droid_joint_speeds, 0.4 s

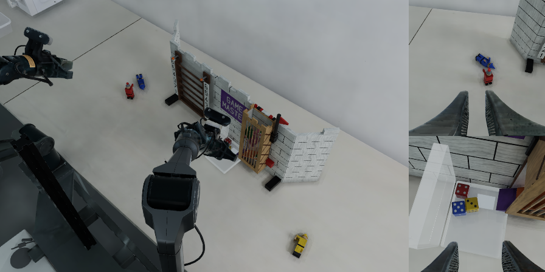R joints 40 105 -64 -31 30 52, 373 -79 110, 55 9 -83, 17 -99 1, 40. L joints 8 31 -42 6 52 -7, 185 351 290, 78 23 -58, 28 -96 0, 17. Camera -108 -512 1010, 43 43 -79, 70 -71 -1

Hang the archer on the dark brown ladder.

[-0.42, -0.27, 0.36, 0.18, 0.14, -0.56, 0.47, 0.00, 0.00, 0.00, 0.00, 0.00, 0.00, 0.82]
